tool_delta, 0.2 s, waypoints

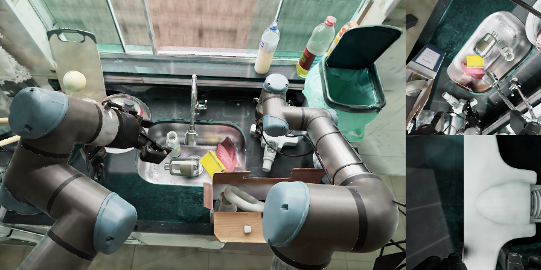R 236 957 530, 0 100 0, -32 0 -95, 49. L -109 573 295, 44 84 30, -56 0 83, 88. Camera 1135, 0 88 47, 100 0 0

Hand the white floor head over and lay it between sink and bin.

R501500502500500500460 L500500500
